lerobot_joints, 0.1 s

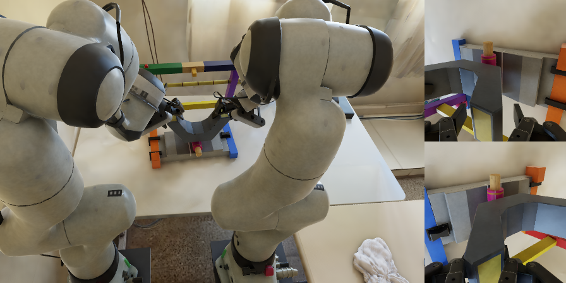R joints 0 -5 -8 -149 64 141 121, 473 -177 167, 30 54 -79, -6 83 55, 40. L joints 10 -8 -34 -151 -78 157 -142, 450 -10 177, 29 -48 -83, -6 86 -51, 66. Camera -317 -1 922, 66 -13 -74, -12 -99 7
{"right_j1.pos": -0.5, "right_j2.pos": -4.6, "right_j3.pos": -7.9, "right_j4.pos": -149.0, "right_j5.pos": 64.2, "right_j6.pos": 141.0, "right_j7.pos": 120.8, "right_grip.pos": 46, "left_j1.pos": 10.1, "left_j2.pos": -8.0, "left_j3.pos": -34.5, "left_j4.pos": -150.9, "left_j5.pos": -77.8, "left_j6.pos": 157.3, "left_j7.pos": -142.2, "left_grip.pos": 75}

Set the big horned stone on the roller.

{"right_j1.pos": -0.5, "right_j2.pos": -2.4, "right_j3.pos": -8.0, "right_j4.pos": -148.1, "right_j5.pos": 65.3, "right_j6.pos": 141.7, "right_j7.pos": 119.4, "right_grip.pos": 1, "left_j1.pos": 9.7, "left_j2.pos": -2.1, "left_j3.pos": -35.4, "left_j4.pos": -147.8, "left_j5.pos": -79.9, "left_j6.pos": 160.9, "left_j7.pos": -139.8, "left_grip.pos": 75}
